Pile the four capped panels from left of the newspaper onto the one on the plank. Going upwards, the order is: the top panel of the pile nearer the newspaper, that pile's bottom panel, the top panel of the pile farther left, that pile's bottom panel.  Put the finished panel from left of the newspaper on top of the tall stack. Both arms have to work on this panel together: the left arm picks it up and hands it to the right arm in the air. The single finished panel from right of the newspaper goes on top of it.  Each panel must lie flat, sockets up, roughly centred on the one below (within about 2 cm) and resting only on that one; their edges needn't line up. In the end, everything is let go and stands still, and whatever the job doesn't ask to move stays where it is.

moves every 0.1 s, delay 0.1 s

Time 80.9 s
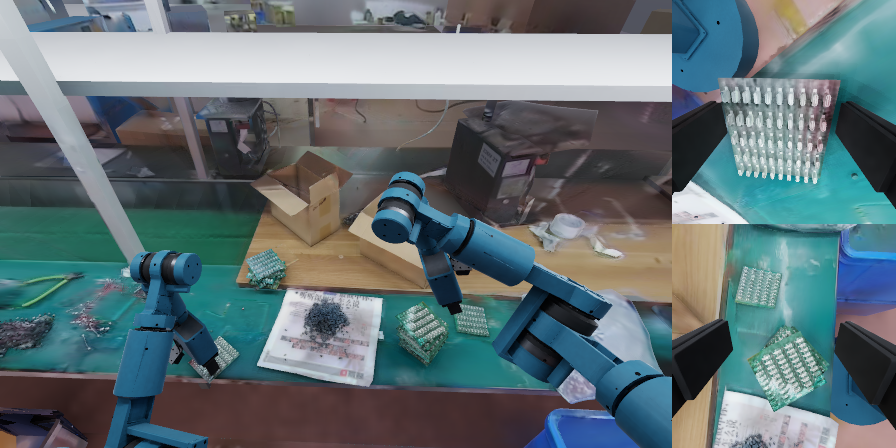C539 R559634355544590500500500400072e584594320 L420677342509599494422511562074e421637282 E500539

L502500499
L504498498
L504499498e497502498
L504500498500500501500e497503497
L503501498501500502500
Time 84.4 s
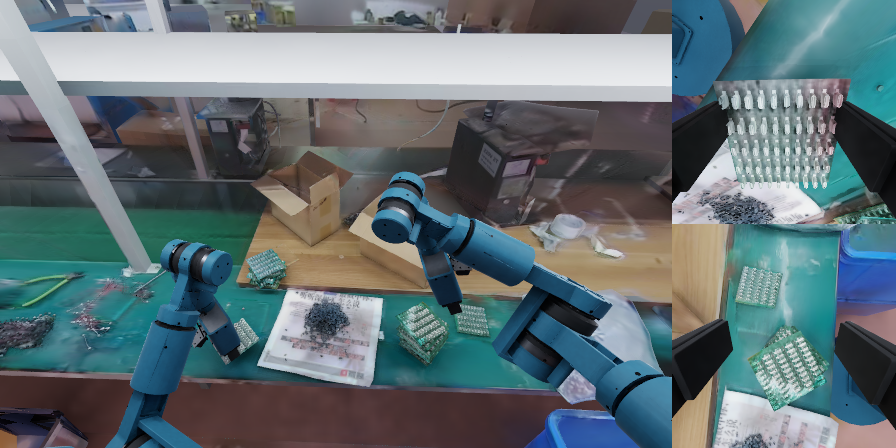C539 R559634355544590500500500400072e584594320 L437667350506600504440500580070e424633287 E500539

L585462525506543498490e506463544
L581464513504544501490e507458544
L570469502503541504490e508454541
L555476494501537506490e507454536
L538483491500531508490e507456530
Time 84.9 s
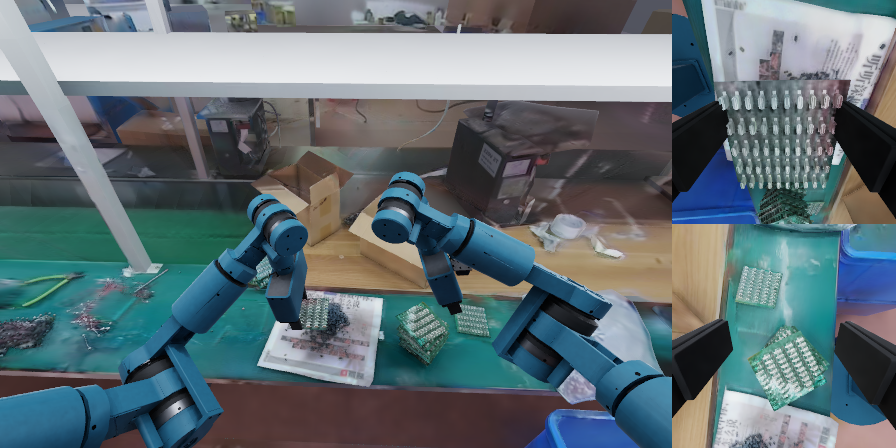C539 R559634355544590500500500400072e584594320 L479650357510599504515495599070e427614308 E500539

L524488492499523508490e506462523
L514492494499516506490e505470516
L506496497500509504490e502483509
L501498499500503502490e501493503
hold
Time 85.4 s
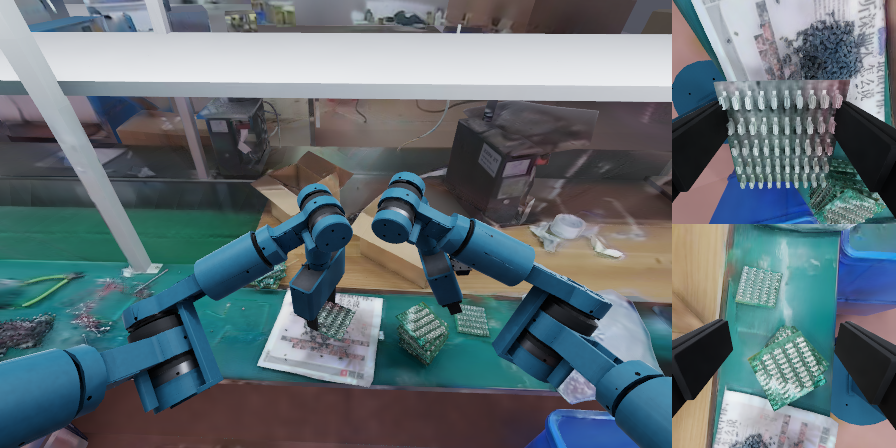C539 R559634355544590500500500400072e584594320 L489645353500600501547499588070e430598317 E500539

hold
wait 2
R493504501502501503500e500502499
R476514502507503510500e500510495
R453523502513505518500e500521490
R433525499516508526500e499528485
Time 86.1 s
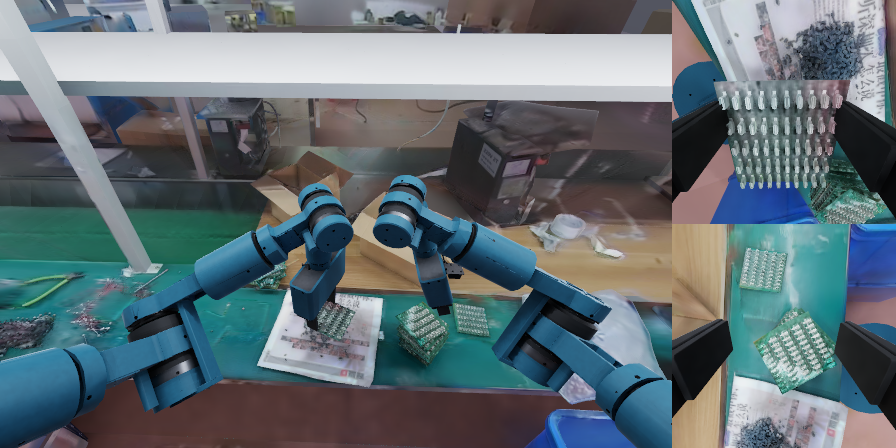C539 R551637357534594507496509400072e584597318 L489645353500600501547499588070e430598318 E500539

R419519493515510533500e500533481
R413506487512511538500e500534478
R417491482508512539500e500533477
R430481480505511536500e500529478
R448478482502508529500e500522482
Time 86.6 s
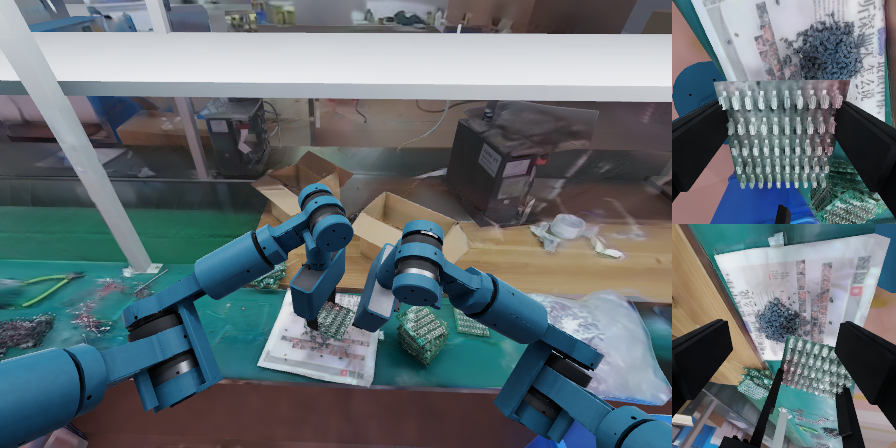C539 R508640352474592529463519409072e584612309 L489645353500600501547499588070e430598318 E500539

R471484487500504517500e500513489
R490494495500502506500e499504496
hold
hold
hold
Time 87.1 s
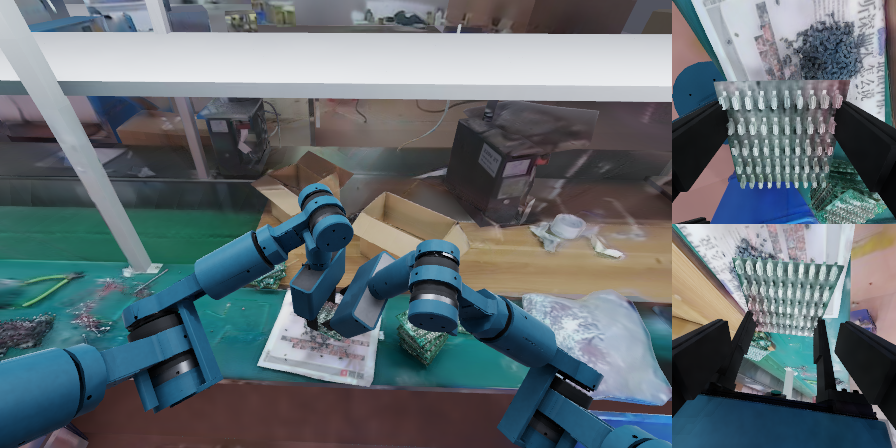C539 R497635348457584533455511412072e584618304 L489645353500600501547499588070e430598318 E500539

hold
R501503500
R501505500
R502506499
R502506499
R502505500e510497503
R501504500e510496504
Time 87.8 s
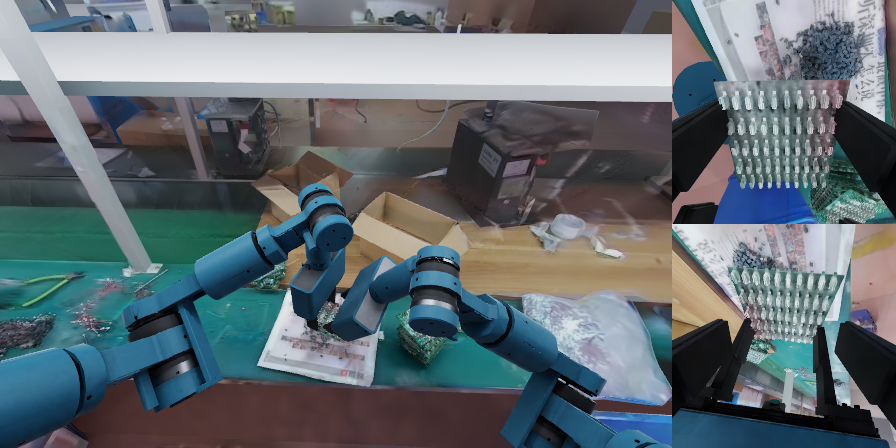C539 R497638347457584532454510412072e586619303 L489645353500600501547499588070e430598318 E500539

R502504501
R500504500501500500500
R500503499
R501503499
R501503500e506497503
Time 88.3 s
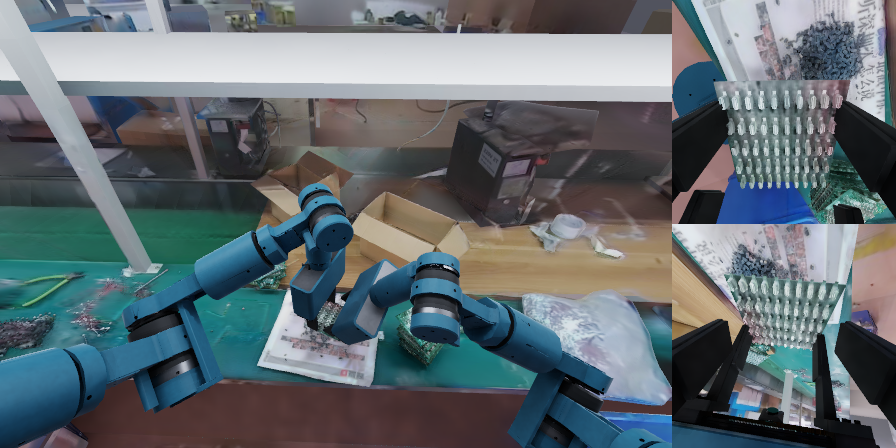C539 R498639347457584533455512412072e588619303 L489645353500600501547499588070e430598318 E500539

R500503500e506497503
R501502500
R500502500
R500502500
R500502500
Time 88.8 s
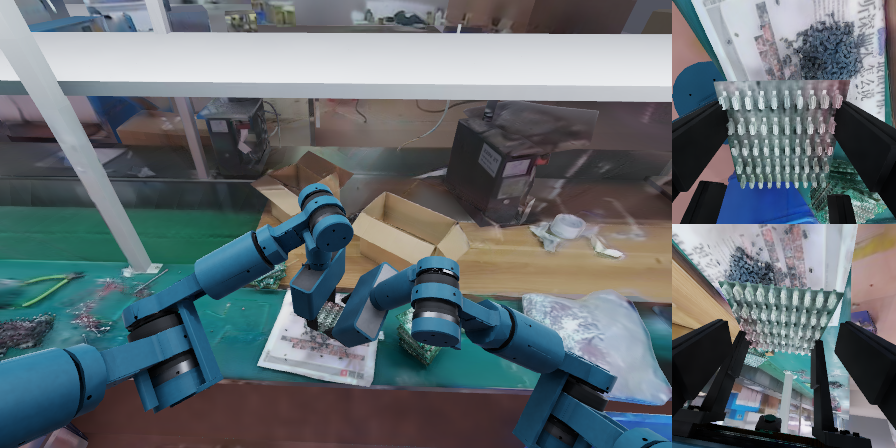C539 R498641347457584533455511412072e590619303 L489645353500600501547499588070e430598318 E500539

R501503501
R501503500
R500502500
R500502501e504497503
R500502500e505497503
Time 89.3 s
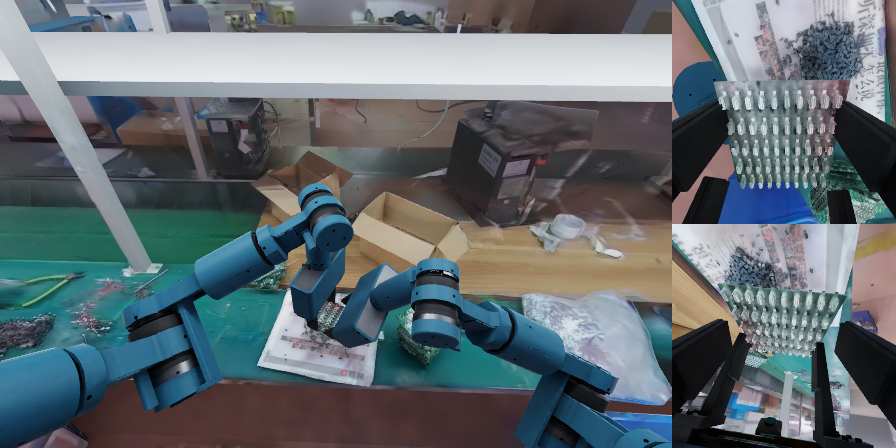C539 R498642347456584533455511412072e590619303 L489645353500600501547499588070e430598318 E500539

R501502500
hold
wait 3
R499500501500501500500
R498499502500502499500
R498499502
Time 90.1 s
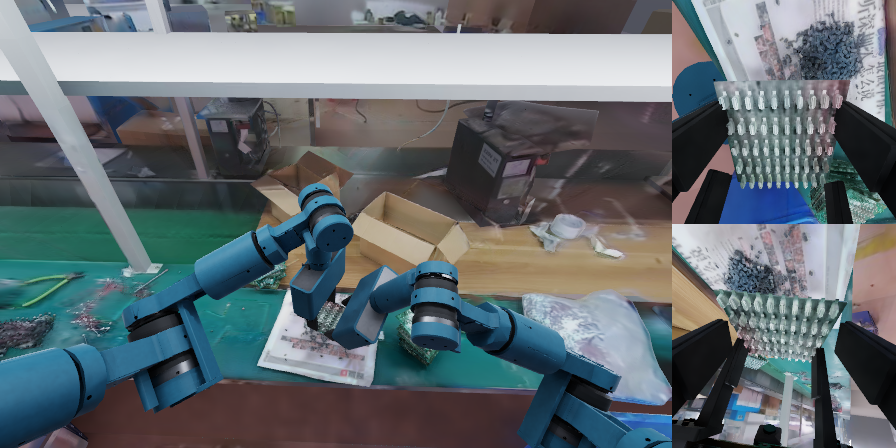C539 R498643347457584533454511412072e591619304 L489645353500600501547499588070e430598318 E500539

R499499502
R501500502
R502500503
R502500502
R501500502
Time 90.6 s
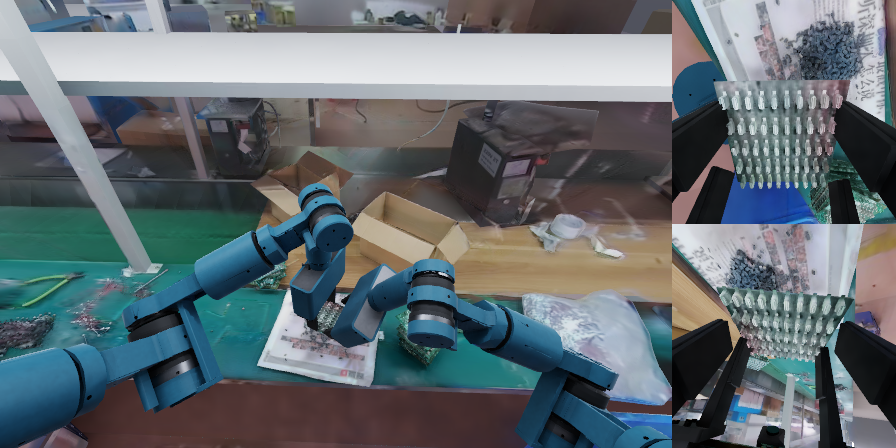C539 R498643348458584534453512412072e590618304 L489645353500600501547499588070e430598318 E500539

R501500502499500501500
R501500502
R501500502499501501500
R500500501498500501500
R500501501497500501500e503497503
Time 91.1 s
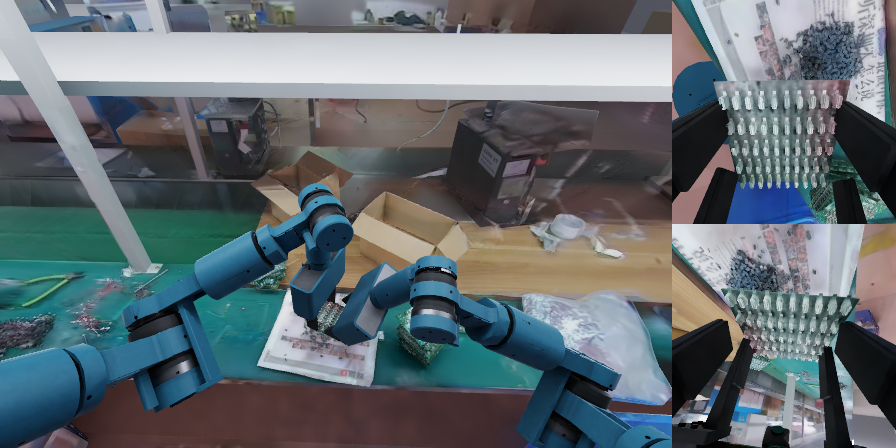C539 R498643349457584532453509412072e591618304 L489645353500600501547499588070e430598318 E500539

R500502501497501501500
R500502501497500502500
R500502500497500502500
R501502500497501501500
R500502500497500501500
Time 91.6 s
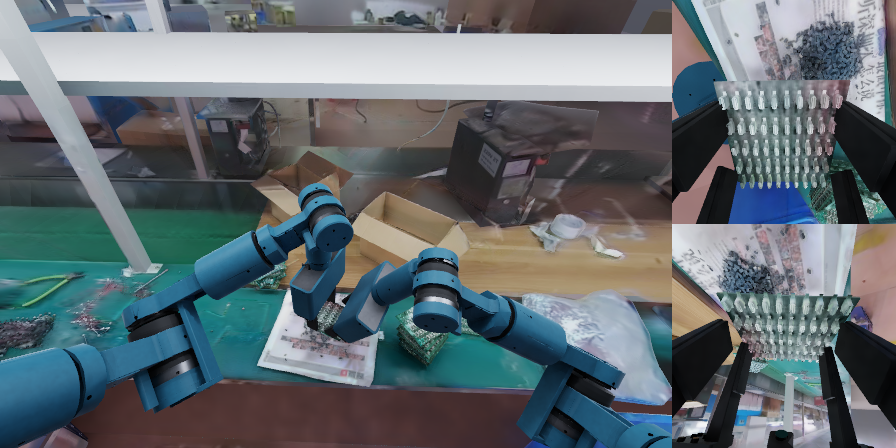C539 R498643349454584527453503412072e593618305 L489645353500600501547499588070e430598318 E500539

hold
hold
hold
R501500501500500500473
R500500500500500501473
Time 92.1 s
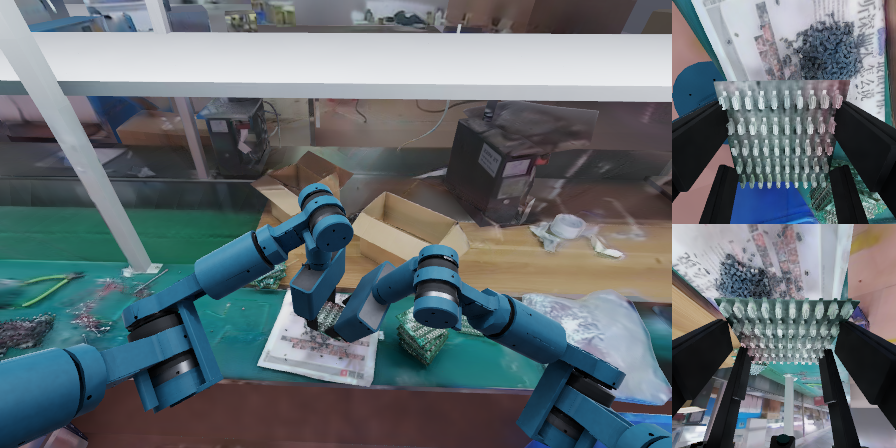C539 R498644349453585525453501412071e593618305 L489645353500600501547499588070e430598318 E500539

R500500500500500500477
R500499501500501500477
R500499500500500500477
hold
hold
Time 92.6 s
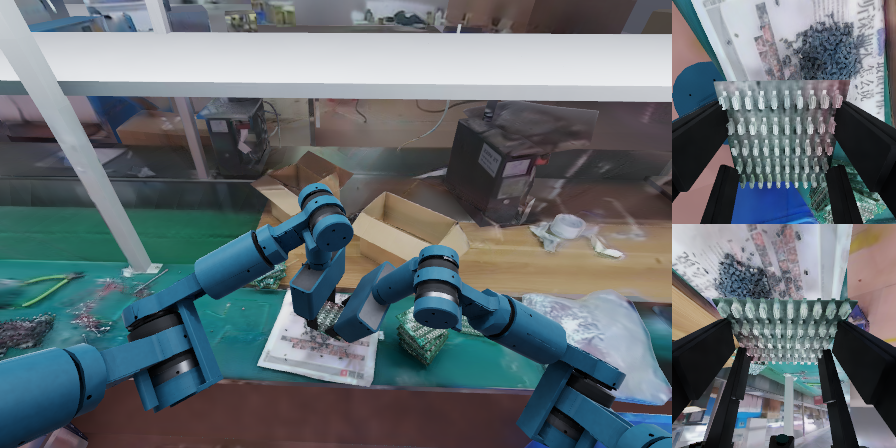C539 R498644349453585525453501412069e593618304 L489645353500600501547499588070e430598318 E500539

hold
L500500500500500500514
hold
hold
hold
hold
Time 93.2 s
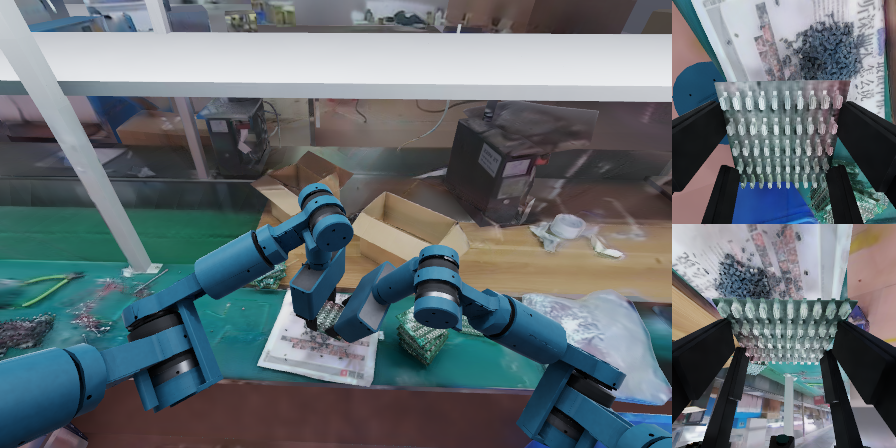C539 R498644349453585525453501412069e593618304 L489645353500600501547499588075e430598318 E500539

hold
L500498500
L500496500
L500494500
L500492500
L498489501e494490507
L495488503e491489508
L495492504
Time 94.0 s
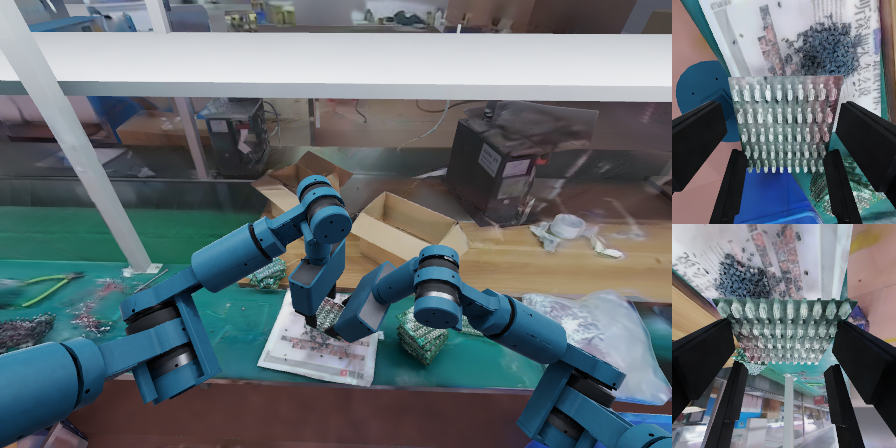C539 R498644349453585525453501412069e593618304 L489641353500600500547500588075e429595319 E500539

L496492503
L494489503
L494490503
L494491504
L492491505e490490507
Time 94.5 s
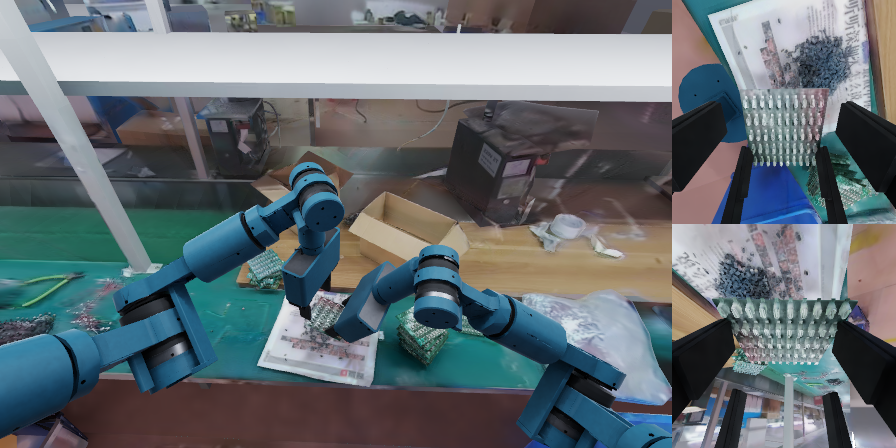C539 R498644349453585525453501412069e593618304 L486636354500600501547499588074e427592321 E500539

L494492504e490491507
L496496502
hold
hold
hold
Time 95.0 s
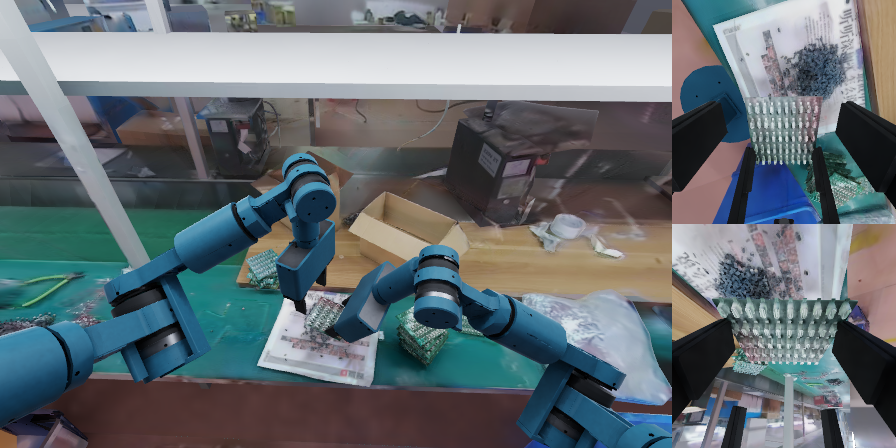C539 R498644349453585525453501412069e595619303 L484634356500600501547499588074e425590323 E500539

R514502503500503501490e511504496
R550507508499511501490e536513486
R591512510498518500490e563519473
R612512507499521500490e576518462
R606508501500520499490e570513460
R572504497501513498490e546505471
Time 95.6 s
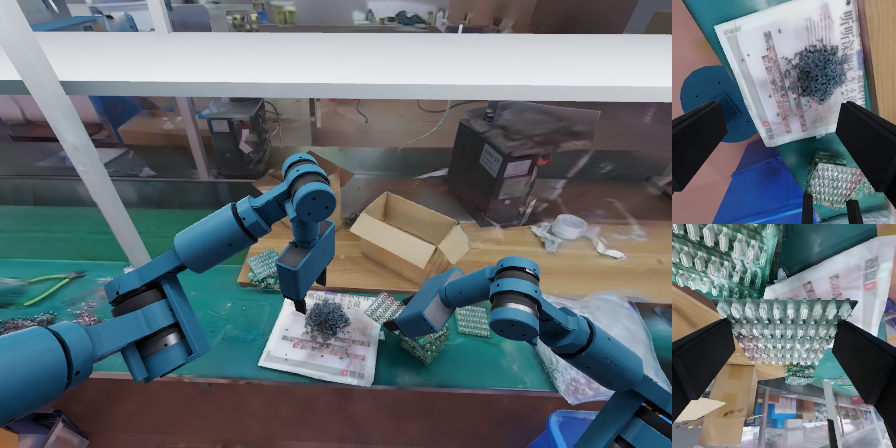C539 R537647352461585536432500427069e617624294 L484634356500600501547499588074e425590323 E500539

R529501497501505499490e519501488
R506500499
hold
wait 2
R500503500
R501506500499501500490
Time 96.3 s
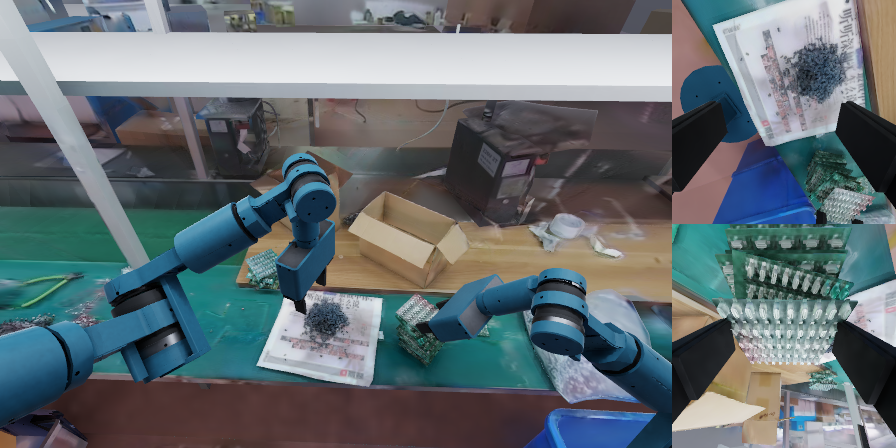C539 R549648351465585540426501433069e627626287 L484634356500600501547499588074e425590323 E500539

R501506499
R500505500
R500504500
R500503500e494506495
R500502500e493507495
